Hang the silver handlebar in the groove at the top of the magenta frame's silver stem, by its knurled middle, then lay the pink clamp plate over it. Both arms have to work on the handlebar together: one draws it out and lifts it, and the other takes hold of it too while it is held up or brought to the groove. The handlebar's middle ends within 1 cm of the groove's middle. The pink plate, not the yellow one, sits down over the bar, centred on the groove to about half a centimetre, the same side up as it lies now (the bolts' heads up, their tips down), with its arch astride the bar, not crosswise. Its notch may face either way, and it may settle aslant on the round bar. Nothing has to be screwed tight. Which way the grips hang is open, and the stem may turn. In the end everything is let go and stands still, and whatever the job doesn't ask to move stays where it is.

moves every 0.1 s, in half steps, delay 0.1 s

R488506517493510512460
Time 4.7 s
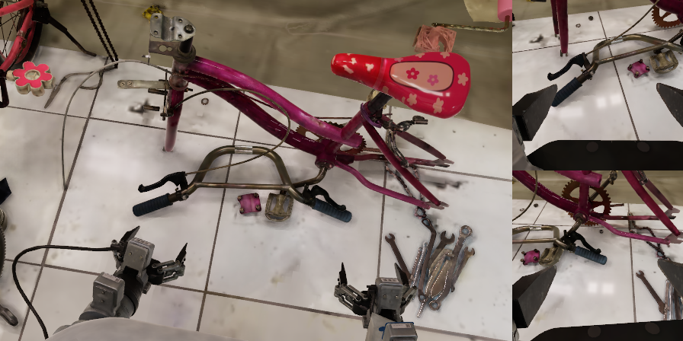C570 R556742296501557582600500499102e558669150 L455745310525559577595501468101e406667174

R475512535487518524460
R465504553488522527460e475562549
R467506551486522526473e483562557
R465506551486520526485
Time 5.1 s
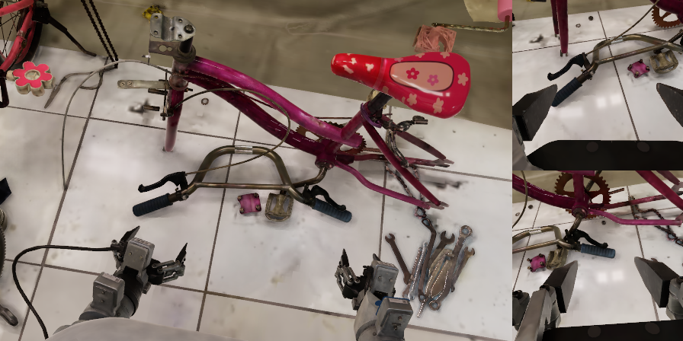C570 R551746302502566575598514485057e552677156 L455745310525559577595501468101e406667174

R465504551488522527493
R467508551488522527500e452556569
R470512548486522526500e486552573
R470512548484520526500
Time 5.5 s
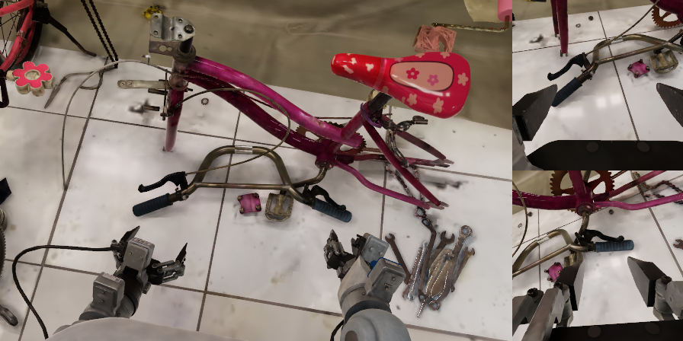C570 R544748311499574568589531467047e543689169 L455745310525559577595501468101e406667174

R464514547484520526500
R466516547485522524500
R476510530491512514500e507522548 Le500500500
R476512528492512516500e503520547
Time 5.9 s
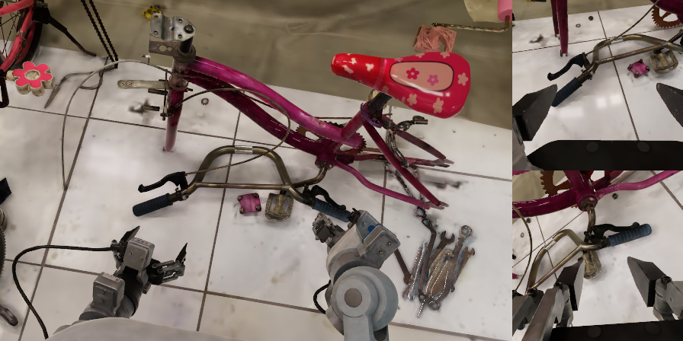C570 R536750320494580559576542450047e542697184 L455745310525559577595501468101e406667174

R490512517494508510500e511512530 Le500500500
R493502512499504504500e521506518 Le500500500
R487512515492510510500
R484510518493508512500e506512534 Le500500500
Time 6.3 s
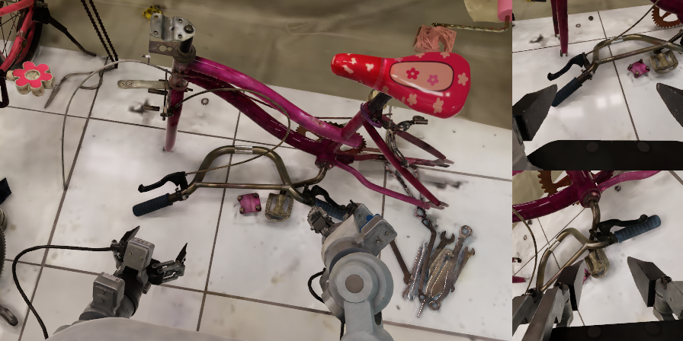C570 R534753322492583556569545444047e544699190 L455745310525559577595501468101e406667174

R474512531492512516500e501514547
R491514514492510508500e516510531 Le500500500
R469516526492512516500
R483514514492508510500e511508530 Le500500500
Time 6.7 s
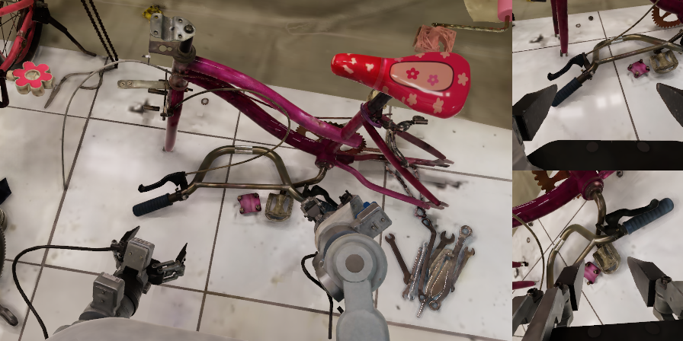C570 R530754326488584553561548437047e544701196 L455745310525559577595501468101e406667174

R473518527490514517500e506510544
R486514518492510510500e519506530 Le500500500
R469520526491512514500
R480518513494508510500e515504527 Le500500500
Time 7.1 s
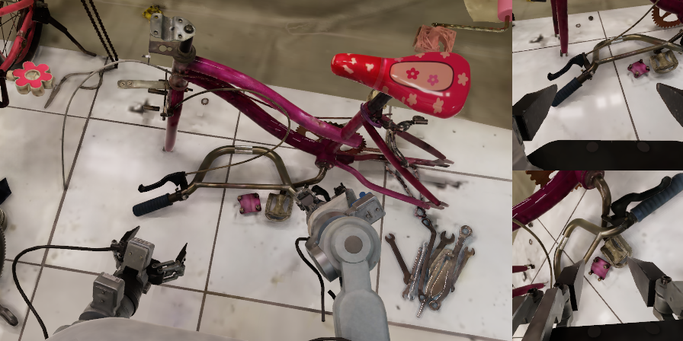C570 R525757330484586549551550430047e545703204 L455745310525559577595501468101e406667174

R468522522490514517500e511504538
R485518514492510510500e521502530 Le500500500
R466522522491510514500
R478518511494508510500e516502525 Le500500500
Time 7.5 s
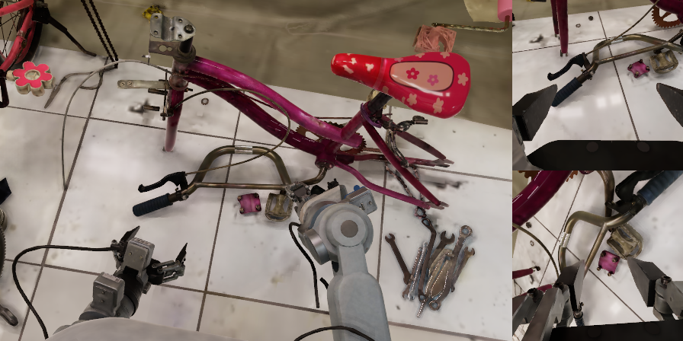C570 R520761334479587545540550423047e547704210 L455745310525559577595501468101e406667174

R468524520491512514500e513502536
R479522515492510510500
R462528521489512515500
R450536522489516521500e502500543
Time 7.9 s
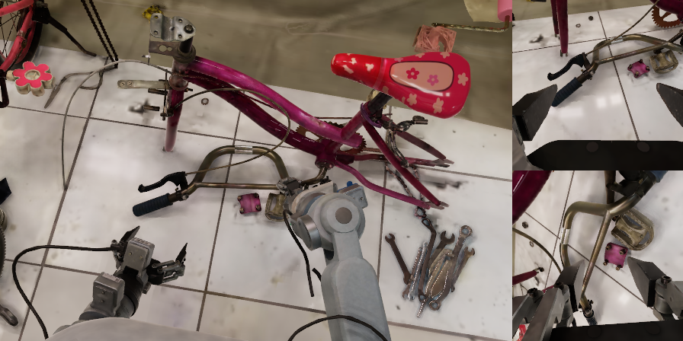C570 R513766337473587541528548417047e548704217 L455745310525559577595501468101e406667174

R459532520490514517500e519498539
R469536516489512513500
R476520512494508510500e512498526 Le500500500
R474522512492508510500e517498529
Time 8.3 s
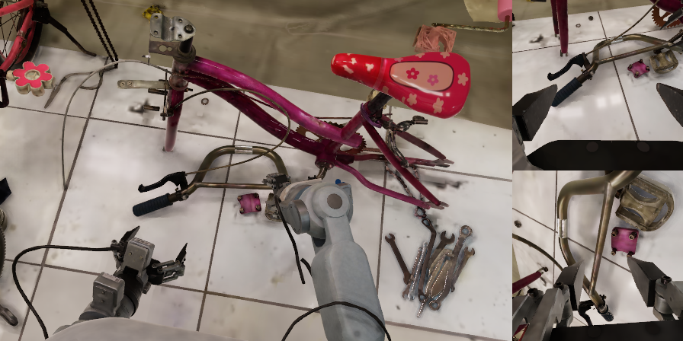C570 R504771341466586539514545412047e547704223 L455745310525559577595501468101e406667174

R477526516492510510500
R477520514494508510500
R479518509494506508500e520496524
R486516511496508507500e535494527
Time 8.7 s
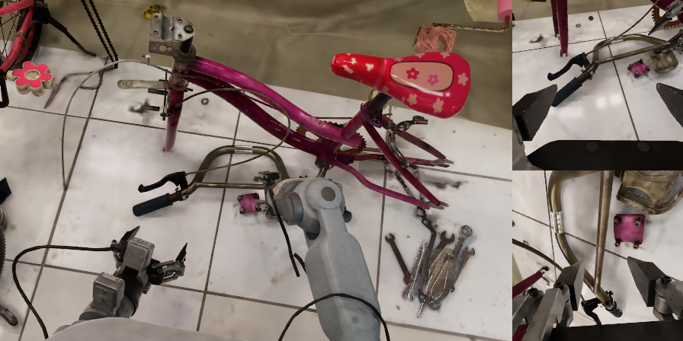C570 R500775342463585537507542409047e548704227 L455745310525559577595501468101e406667174

R488514511497506505500
R487514505495504505500
R487510507497504505500e522494522
R490508509497504505500e534492523
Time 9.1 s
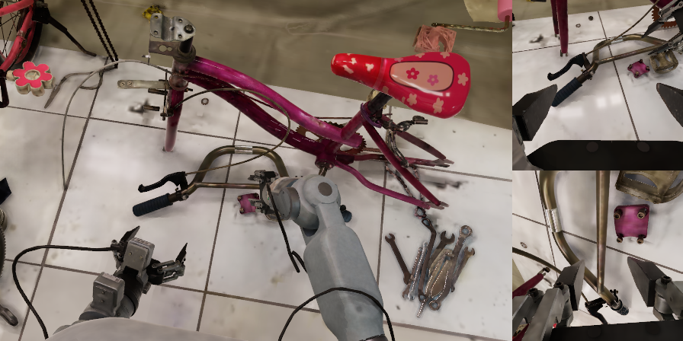C570 R496777344460584536501539408047e551703231 L455745310525559577595501468101e406667174

R497512505497502503500
R491510506497504503500
R493508506e523494517
R495502505e526494514
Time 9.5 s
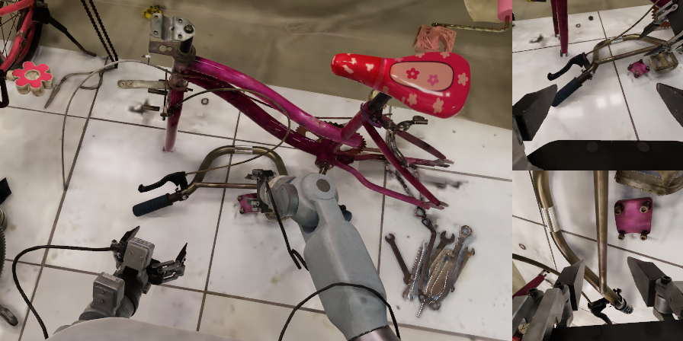C570 R494779345458584535498537407047e555702234 L455745310525559577595501468101e406667174

R507504503
hold
hold
hold
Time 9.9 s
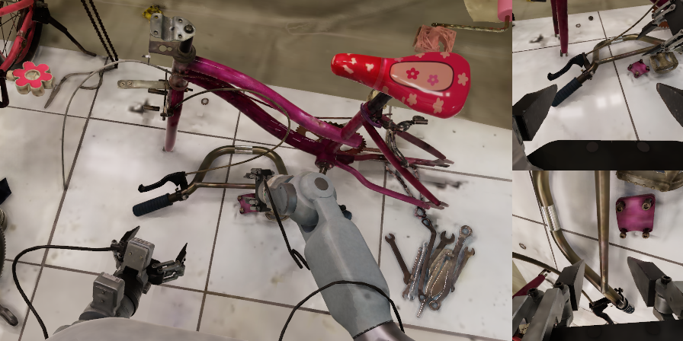C570 R494779345459584535498537407047e557701236 L455745310525559577595501468101e406667174

R494520508
R483538516
R477546516 Le476496512
R479544515e503490538 Le470496513
R484538512e513488538
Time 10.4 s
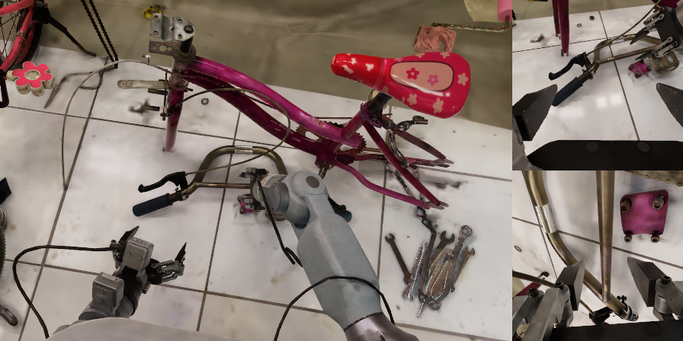C570 R490785348458584535497538407047e554701239 L454745310525559577595501468101e405667174

R494534512
R499520504500500500460
R496508501500500500460 Le483498508
R498500500500500500465 Le483498508
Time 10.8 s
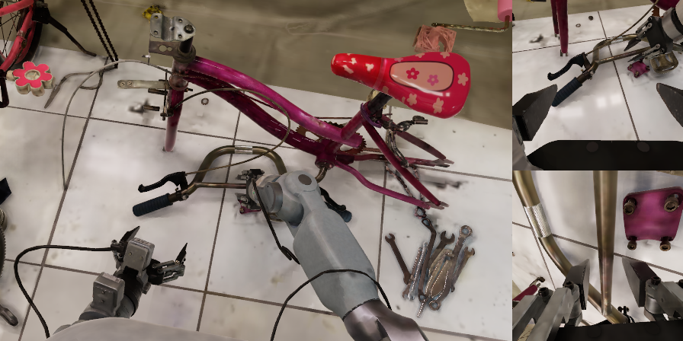C570 R489790350459584535497538407026e555699244 L455745310525559577595501468101e403667175

R500500500500500500485
R500502498500500500490
R500500498500500500490
R500500498500500500490
R499472494 L500490502491506488460
